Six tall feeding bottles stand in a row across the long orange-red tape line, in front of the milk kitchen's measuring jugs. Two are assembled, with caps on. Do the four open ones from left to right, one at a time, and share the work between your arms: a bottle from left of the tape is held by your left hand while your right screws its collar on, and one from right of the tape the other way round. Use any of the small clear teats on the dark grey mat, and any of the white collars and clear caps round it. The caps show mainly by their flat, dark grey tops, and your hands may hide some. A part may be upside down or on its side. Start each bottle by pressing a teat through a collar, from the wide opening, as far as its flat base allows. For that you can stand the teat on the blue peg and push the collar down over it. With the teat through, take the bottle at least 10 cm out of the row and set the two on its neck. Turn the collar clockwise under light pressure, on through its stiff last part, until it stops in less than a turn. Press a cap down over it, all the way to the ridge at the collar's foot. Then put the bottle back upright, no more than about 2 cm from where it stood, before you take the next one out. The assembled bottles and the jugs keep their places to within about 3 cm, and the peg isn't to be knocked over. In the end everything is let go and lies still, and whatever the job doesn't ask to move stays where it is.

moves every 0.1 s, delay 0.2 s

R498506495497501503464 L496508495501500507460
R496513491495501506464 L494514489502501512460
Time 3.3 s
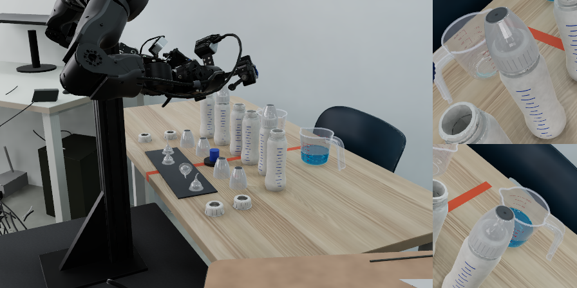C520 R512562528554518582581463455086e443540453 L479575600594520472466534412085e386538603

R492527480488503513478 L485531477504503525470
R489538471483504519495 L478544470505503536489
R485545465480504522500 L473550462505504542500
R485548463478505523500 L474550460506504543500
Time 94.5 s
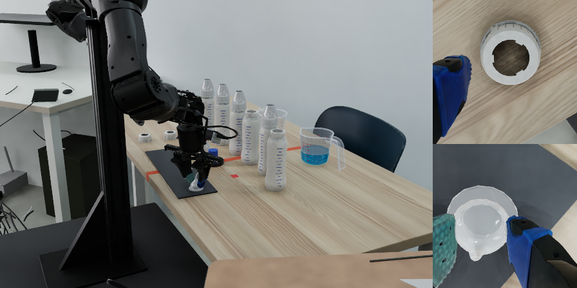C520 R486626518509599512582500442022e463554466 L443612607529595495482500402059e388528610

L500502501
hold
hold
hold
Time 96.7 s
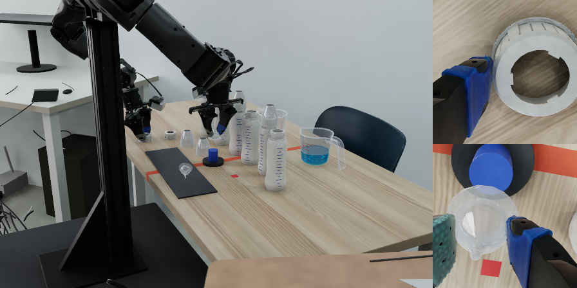C520 R498607558492599513582499557022e492547500 L443626608527596496481501402038e391540605

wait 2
R500503501500502500500 L499495500
R499507503 L499490500
R496514505500504501500 L504480494500501500490
R494519505500506501500 L506473489501502501490
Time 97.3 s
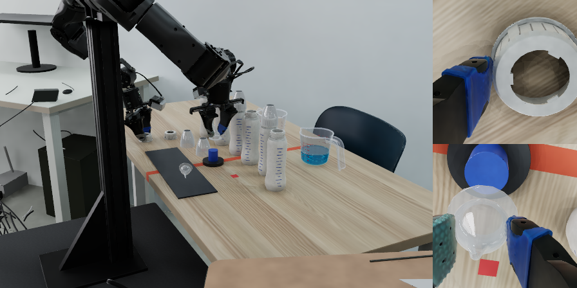C520 R499608559493599513583498556022e492548501 L443625607527596494481500402038e391539606

R493519503499505501500 L517473477500504499490
R494517501499503501500 L522477468500506500490
R496512501 L528480460500507499490
R497508499 L535481456499507497490
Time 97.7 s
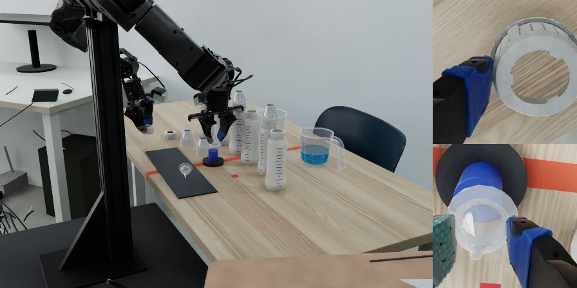C520 R497615561493599514586499551022e490550503 L448615597524597494475501403038e391538607

R498504499 L529486465499505497490
R498502499 L523489476499503496490
R498502499 L513494489
R498502499 L506497497
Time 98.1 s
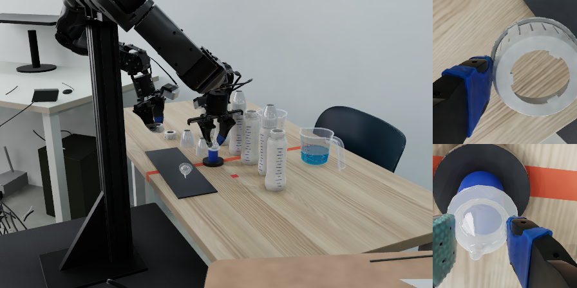C520 R497616561493599514586499551022e490550504 L457610585526596492469500405038e394544605

L502498500
hold
hold
hold
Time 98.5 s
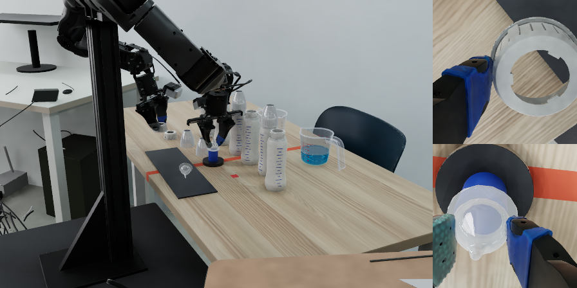C520 R497616561493599513586499551022e489550504 L458610585526596491468500405038e395545604

hold
R500500500500500500527
R500500500500500500527
R500500500500500500516
hold
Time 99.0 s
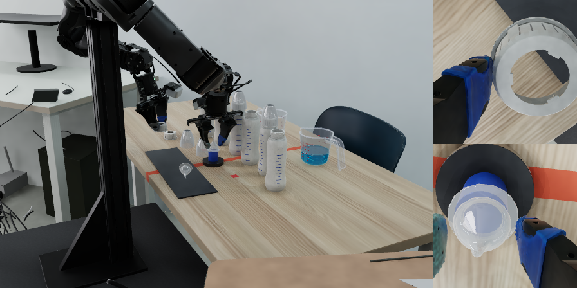C520 R497616561493599513586499551046e489550504 L458610585526596492469500405038e395545604

hold
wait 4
R500493499
R501487499
R503472497502502500500
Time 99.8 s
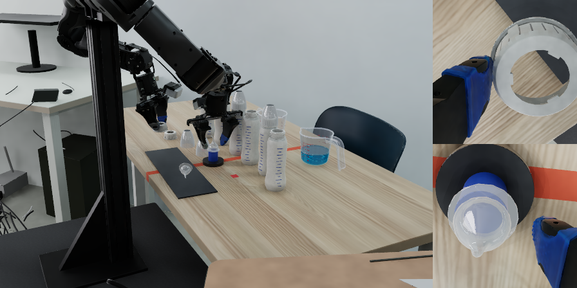C520 R497616560493599512586500551047e490550503 L458610585526596492469500405038e395545604

R507461493503504499500
R512445488511511496509
R513436482518517494509
R515444474523523492505e498480433 L505499495
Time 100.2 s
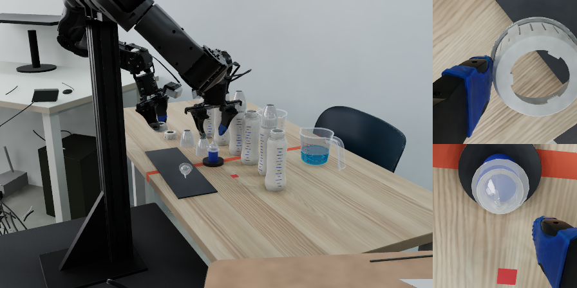C520 R497599558496597523591494541053e491547492 L458610585526596492469500405038e396545604

R513458469526527492500e486479429 L511497490
R513478463527530492500 L524493475
R512491461528531493500 L535489464
R508510458527531494500 L546485454498502497490
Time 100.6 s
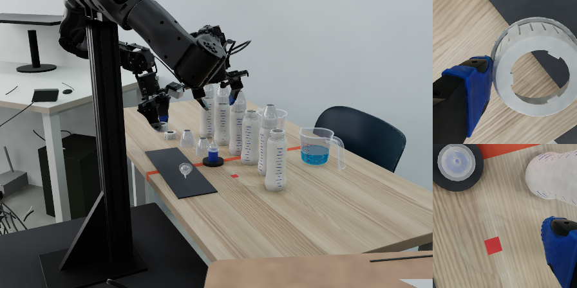C520 R503583550523578558597475495055e485540469 L462609580524597494470502405038e402550601

R508522457527532494500 L550484452498503497490
R504543460522528497500 L551484451497502497490
R504558465518524498500 L551483451498502497490
R501550477513517500500e465533509 L543489458498502497490
